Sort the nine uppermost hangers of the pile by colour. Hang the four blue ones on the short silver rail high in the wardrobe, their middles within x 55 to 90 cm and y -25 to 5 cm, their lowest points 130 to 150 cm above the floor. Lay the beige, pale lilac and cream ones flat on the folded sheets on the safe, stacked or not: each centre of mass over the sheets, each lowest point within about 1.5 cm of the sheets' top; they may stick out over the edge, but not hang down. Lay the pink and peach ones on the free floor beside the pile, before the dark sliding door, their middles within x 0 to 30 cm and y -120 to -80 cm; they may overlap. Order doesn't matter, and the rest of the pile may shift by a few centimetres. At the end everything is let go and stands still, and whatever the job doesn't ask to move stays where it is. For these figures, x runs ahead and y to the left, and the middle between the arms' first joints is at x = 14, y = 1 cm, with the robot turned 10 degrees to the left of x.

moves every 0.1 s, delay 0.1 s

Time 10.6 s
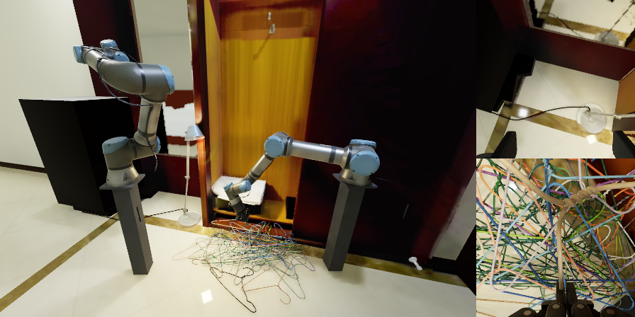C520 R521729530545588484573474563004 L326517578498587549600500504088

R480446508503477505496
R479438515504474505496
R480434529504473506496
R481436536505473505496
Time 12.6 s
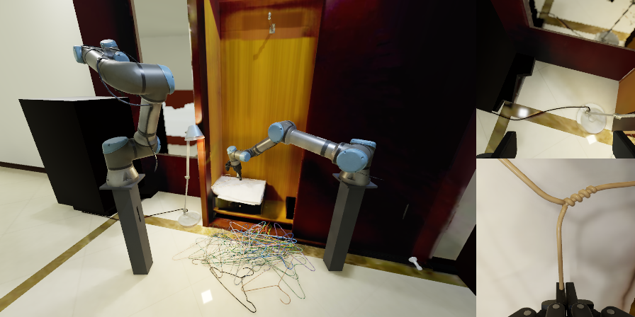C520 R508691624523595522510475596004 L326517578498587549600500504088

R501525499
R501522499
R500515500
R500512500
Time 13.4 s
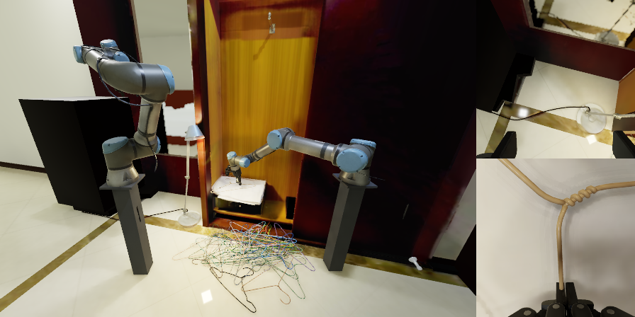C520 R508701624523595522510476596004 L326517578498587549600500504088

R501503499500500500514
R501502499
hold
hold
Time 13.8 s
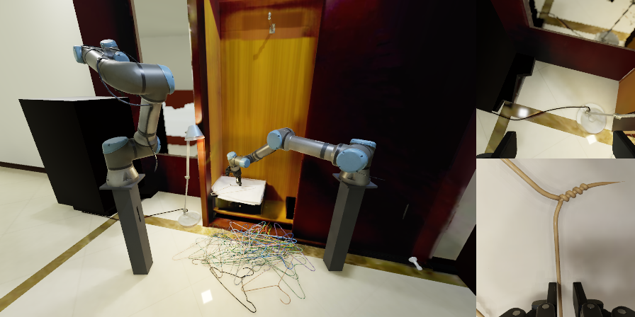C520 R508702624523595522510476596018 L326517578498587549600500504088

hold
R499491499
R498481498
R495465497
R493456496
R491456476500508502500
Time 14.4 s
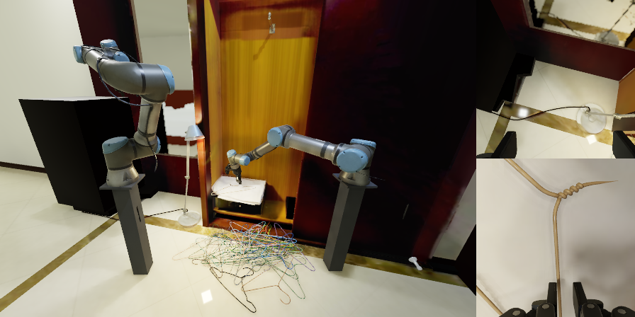C520 R508695623523595521510476596018 L326517578498587549600500504088

R489461456499515503500
R487483435498523505500
R488502429498526505500
R489520425498529505500
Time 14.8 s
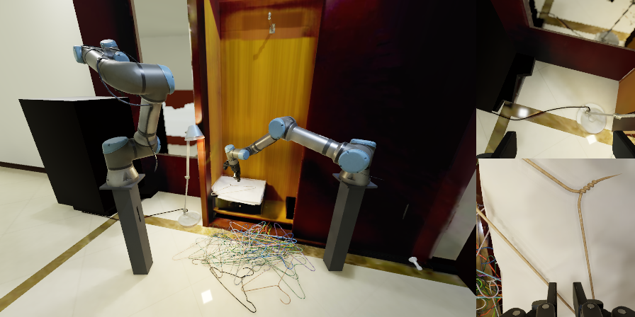C520 R505685606523596515530478593018 L326517578498587549600500504088

R489523426498528504500
R490527427498528504500
R491529428498527504500
R491532428498527504500
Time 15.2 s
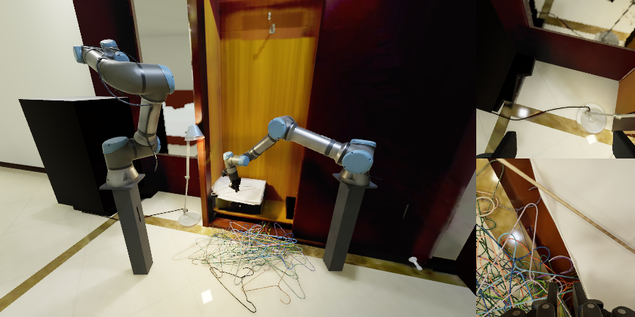C520 R501695579521598504562483576018 L326517578498587549600500504088

R492535428497527503500
R493539431497526503500
R494542433497526503500
R497547445498520502500
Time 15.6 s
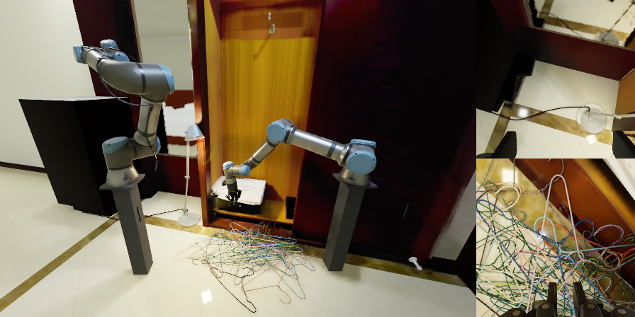C520 R499708553517598494585488551018 L326517578498587549600500504088

R499550454498516501500
R502547474499508500500
R503541487499504500500
R503523498
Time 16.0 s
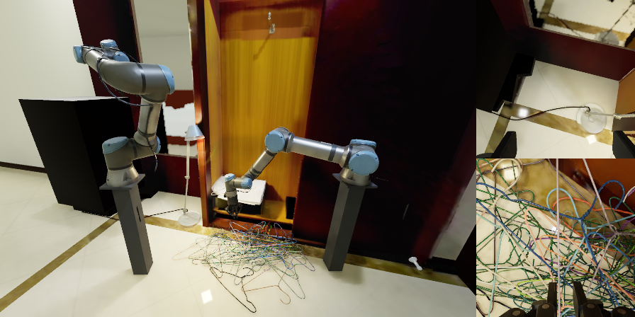C520 R499725538514598489593490536018 L326517578498587549600500504088

R501510499
hold
R498498501
R499498501
R499498501
R499499501
R499499501
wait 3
R502515498
R504531497
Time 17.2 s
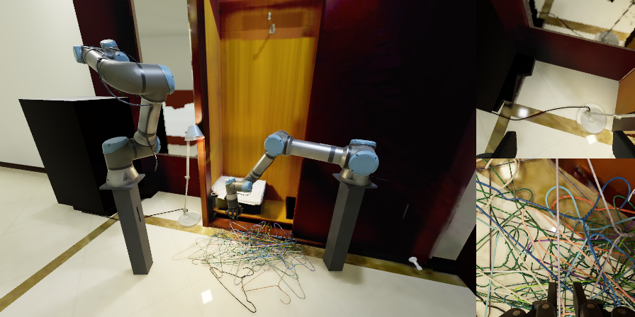C520 R499730538514598489593490535018 L326517578498587549600500504088

R507550494
R509558493
R509556492
R508550493
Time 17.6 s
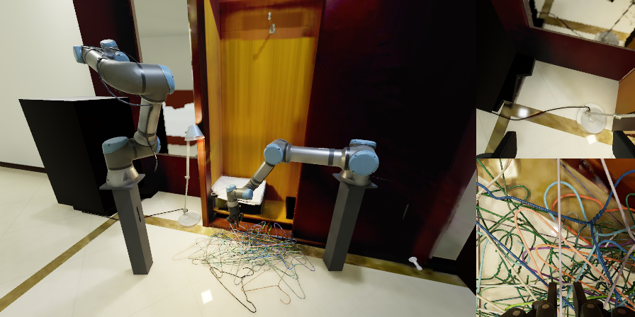C520 R501746537514598489593491535018 L326517578498587549600500504088

R507539494
R506533495
R505524496
R505521496
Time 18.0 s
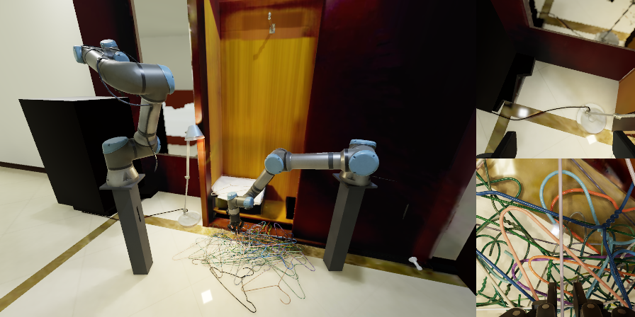C520 R503759535514598489593491535018 L326517578498587549600500504088

R505516496
R504514496
R503510497
R503509497
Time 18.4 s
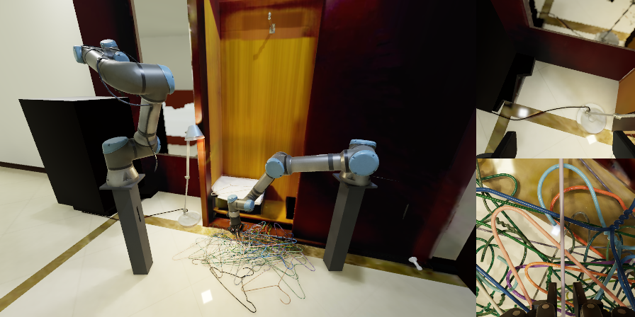C520 R503764535514598489593491535018 L326517578498587549600500504088

R503506498
R503505498
R503504498
R503504498
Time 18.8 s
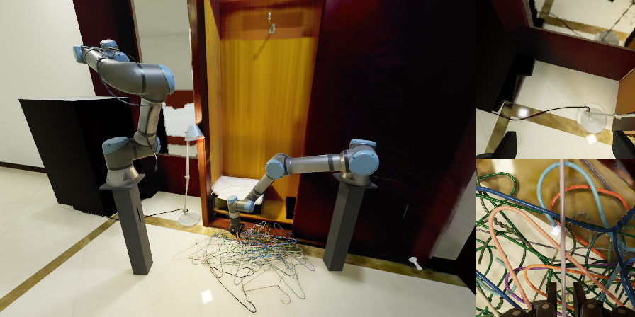C520 R504765534514598489593491535018 L326517578498587549600500504088

R503503498
R503503498
R502502498500500500482
R501501499501500500482
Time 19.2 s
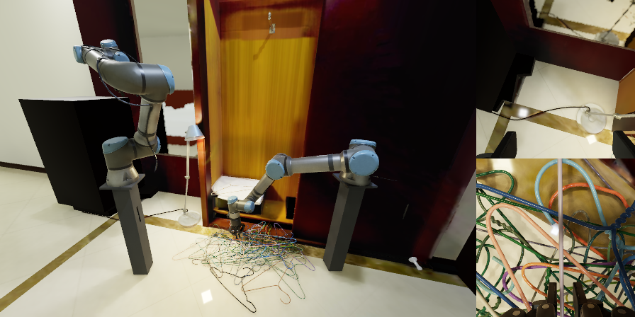C520 R504766534514598489593490535017 L326517578498587549600500504088

R500496499501500500483
R500490500
R499482501
R497477502
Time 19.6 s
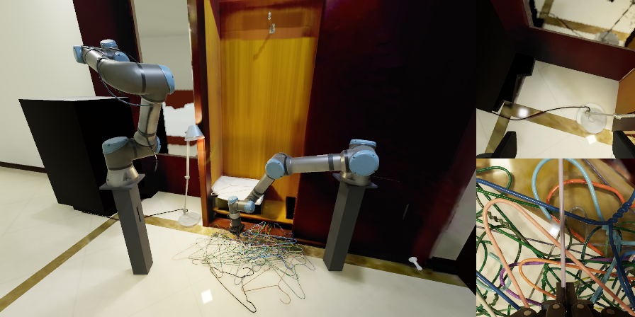C520 R505765533515598490593490535004 L326517578498587549600500504088

R497469502
R497464502
R498453501
R498446502
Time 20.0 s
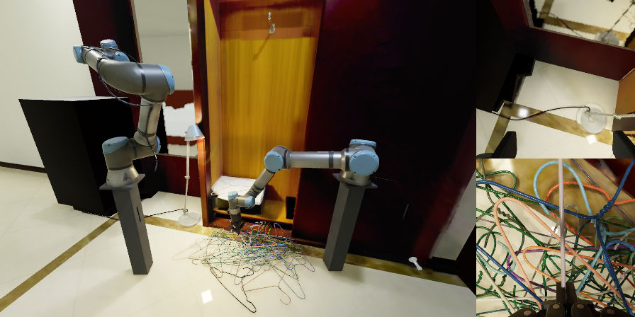C520 R505754533515598490593490535004 L326517578498587549600500504088

R497443502
R497448502
R498468501
R498486501
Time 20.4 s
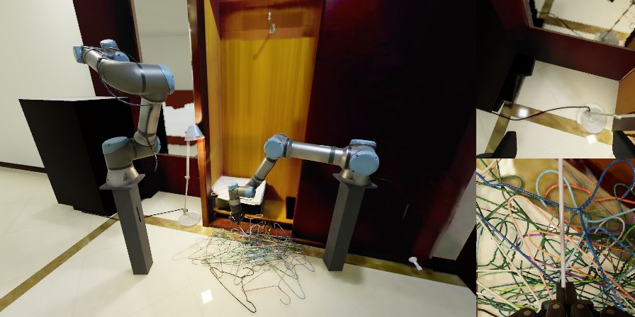C520 R505736534515598490593490535004 L326517578498587549600500504088

R498498501
R499499501
hold
hold
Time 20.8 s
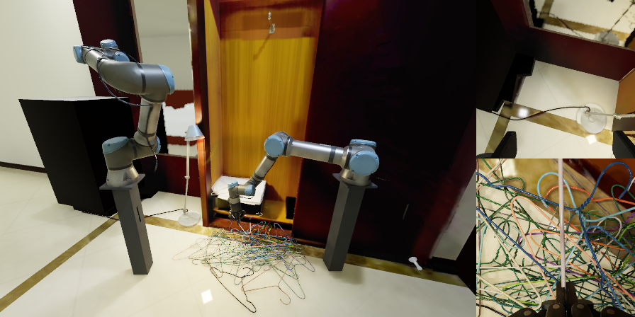C520 R504734534514598490593490535004 L326517578498587549600500504088

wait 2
R493491487500496501497
R486482473500491501497
R477464463501486502497
R473453463503485503497
R473439484506487503497
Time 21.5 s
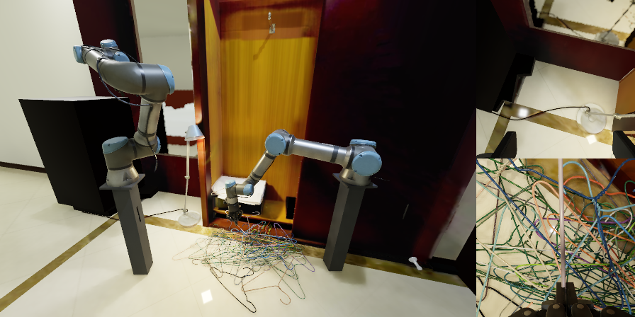C520 R499726525514599492589491546004 L326517578498587549600500504088

R475433503508490503497
R482434531509494503497
R486440543509497503497
R493453559507500502497
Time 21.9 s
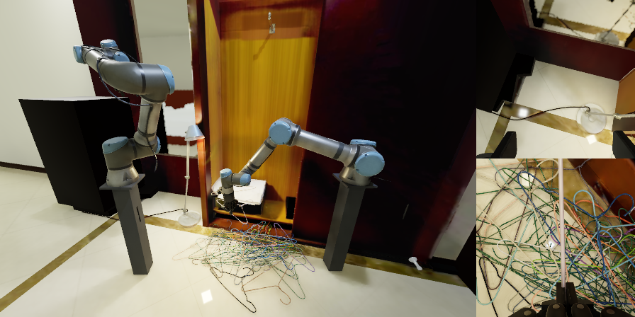C520 R491703527510599503583490555004 L326517578498587549600500504088

R496460566505502502497
R501471572502503502497
R502475574501504502497
R504481575500504502497
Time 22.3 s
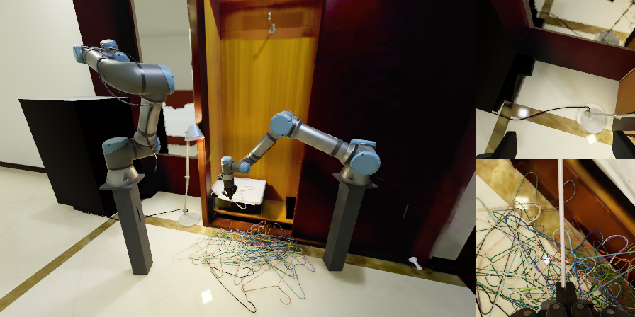C520 R490689551508599509585489552004 L326517578498587549600500504088

R504484575499504502497
R505488576499504502497
R506492576499505502497
R507503573499504503497
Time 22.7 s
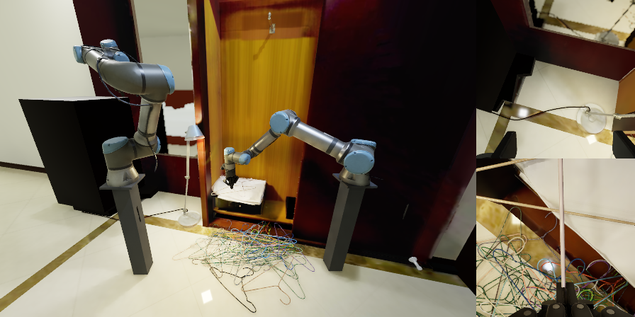C520 R491683579505600508588491547004 L326517578498587549600500504088

R506509571499503503497
R503525549
R500534530499500501497
R499538509
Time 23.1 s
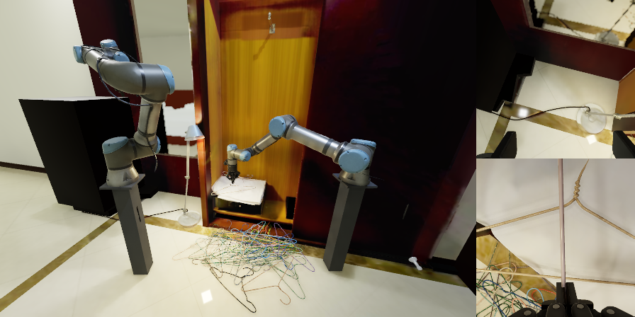C520 R492687602502600508589494544004 L326517578498587549600500504088

R501533504
R501526499
R501522499
R500515500
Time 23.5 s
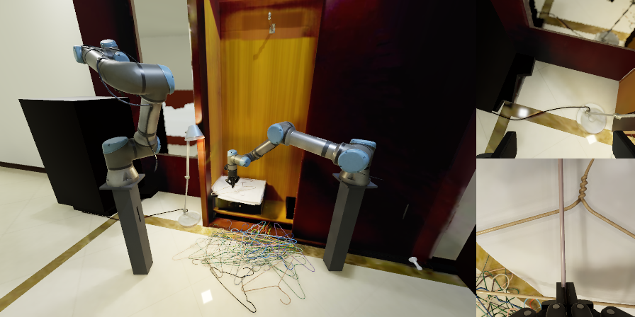C520 R492698603502600507589495545004 L326517578498587549600500504088

R500512499
R500507500
R501505499
R500503499500500500514
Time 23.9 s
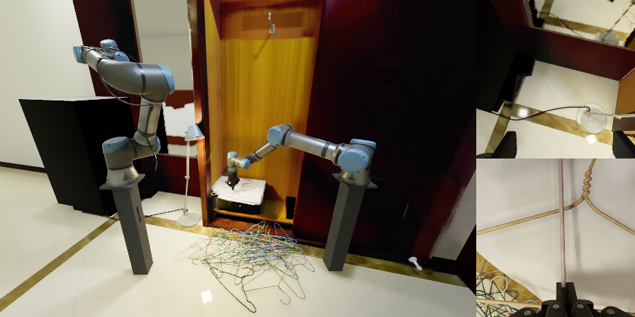C520 R492702604502600507589495545004 L326517578498587549600500504088

R501503499500500500514
R501503499500500500514
R501503499
R501502499
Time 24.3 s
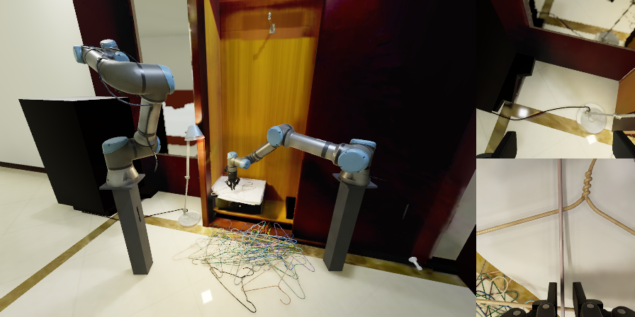C520 R492702604502600507589495545018 L326517578498587549600500504088

hold
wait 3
R499490500
R499479500
R499463498
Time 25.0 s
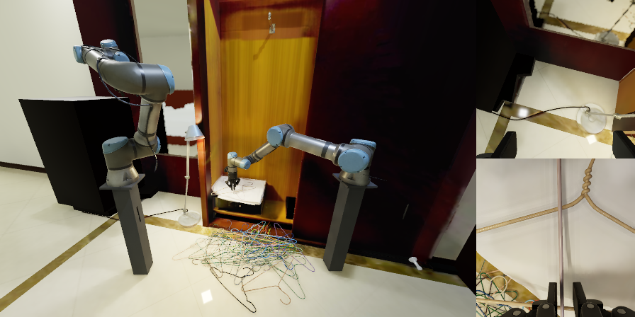C520 R492701603502600507589495545018 L326517578498587549600500504088

R499454498
R502458474496493498500
R505466452492487497500
R509493430488481495500
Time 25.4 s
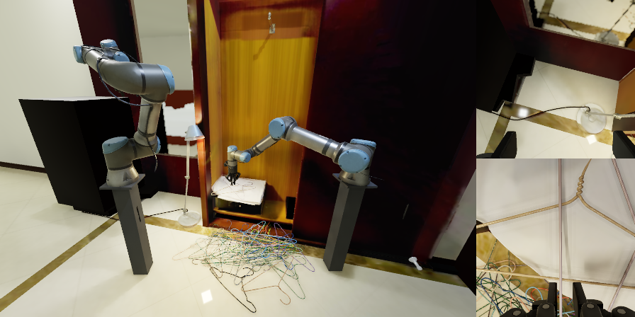C520 R493687598503600504587495549018 L326517578498587549600500504088

R510511427488481495500
R511530424488480494500
R512534424488480495500
R513538425487480495500
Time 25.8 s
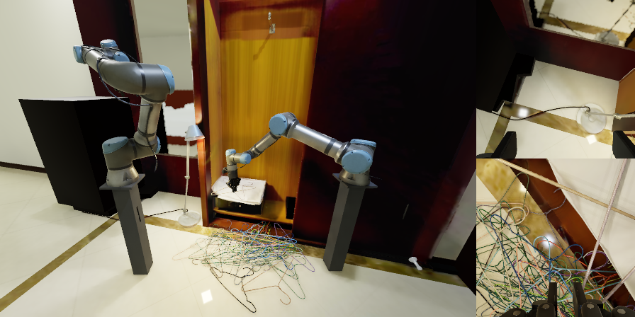C520 R496691571510599491572499569018 L326517578498587549600500504088

R514539427487481495500
R515542429488482495500
R516545431489482496500
R517549441492486497500
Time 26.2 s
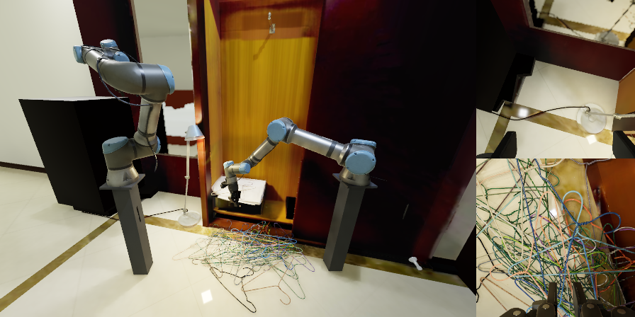C520 R501706545520596479554507584018 L326517578498587549600500504088

R517552450493489498500
R514547469497495499500
R511541481498497500500
R506524493
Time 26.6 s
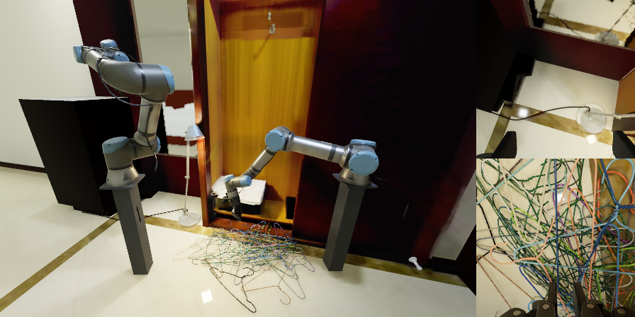C520 R507723529525594475543512589018 L326517578498587549600500504088

R503510497
hold
hold
hold
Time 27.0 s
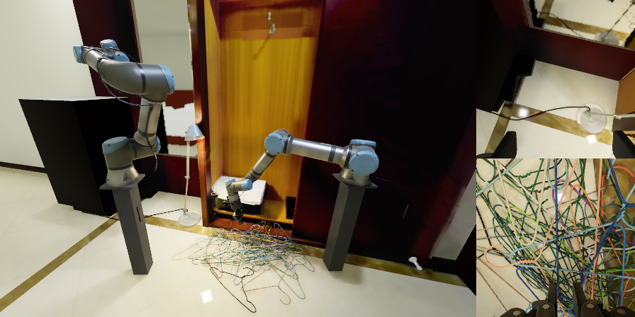C520 R509728527525594475543512589018 L326517578498587549600500504088

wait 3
R502514496
R506530492
R512549487
R515556486
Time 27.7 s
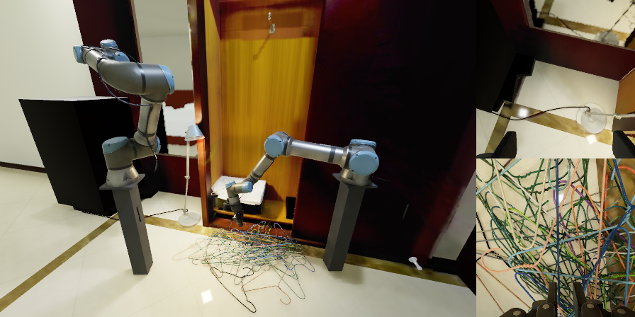C520 R510734526524594475543513590018 L326517578498587549600500504088

R515553486
R513546487499500500500
R511536489
R509531491
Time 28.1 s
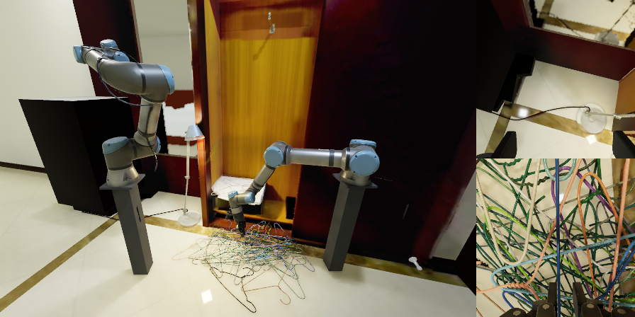C520 R514751521524594475543513590018 L326517578498587549600500504088

R507523494
R506519494
R505515496
R505513496
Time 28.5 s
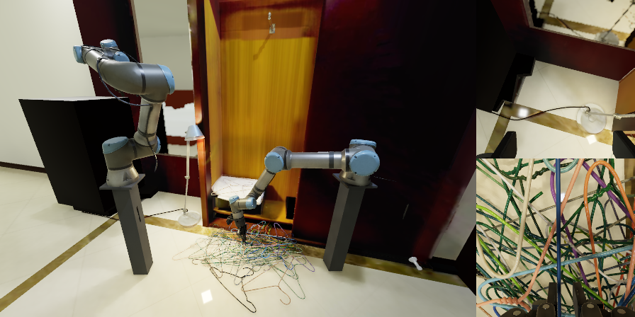C520 R516759519524594474542513590018 L326517578498587549600500504088

R504510497
R504507497
R503505498
R503504499
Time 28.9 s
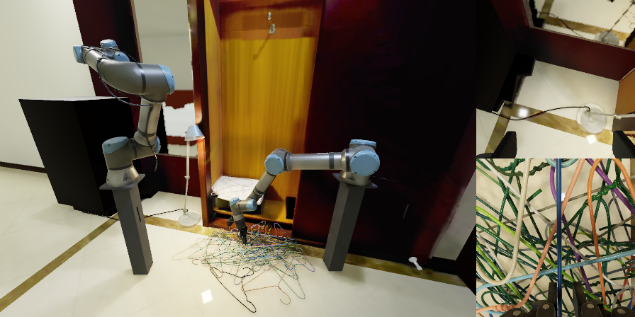C520 R517762518524594475542513590018 L326517578498587549600500504088

R503504499
R502503499
R502503499
R502503499
R503502499500501500483
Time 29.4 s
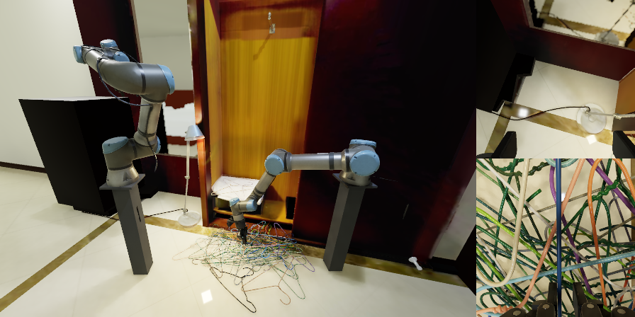C520 R517763518524594475542513590018 L326517578498587549600500504088

R502501499500501500483
R501495499500500500484
R498489501
R499481501
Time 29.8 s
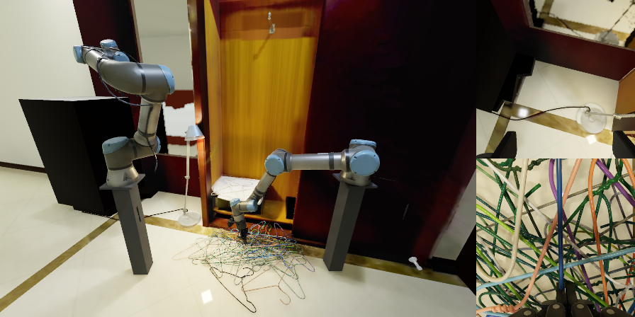C520 R518762518524594474543513589004 L326517578498587549600500504088

R499478501
R498470501
R499466501
R499454501
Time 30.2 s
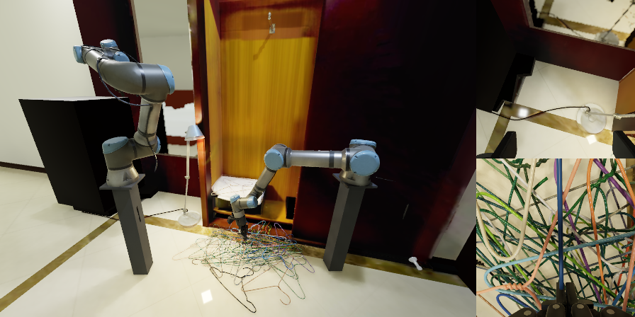C520 R518754518525593474543513589004 L326517578498587549600500504088

R499447501
R498445501
R498450501
R499469501
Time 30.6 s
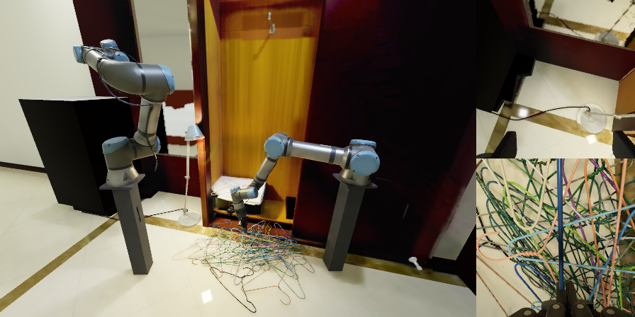C520 R517736518524593474543513589004 L326517578498587549600500504088

R499487501
R500499500
hold
hold
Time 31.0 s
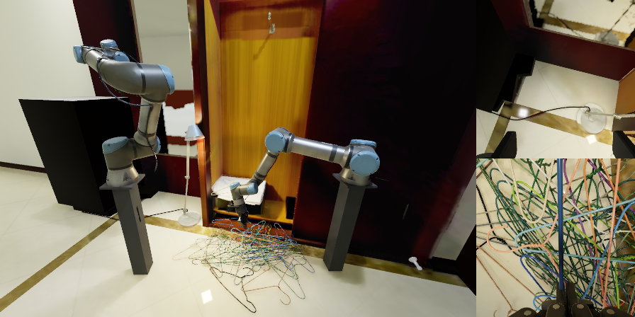C520 R517730518524594474543513589004 L326517578498587549600500504088

hold
hold
R498483493502497499497
R496466486504494499497
R495443481506491499497
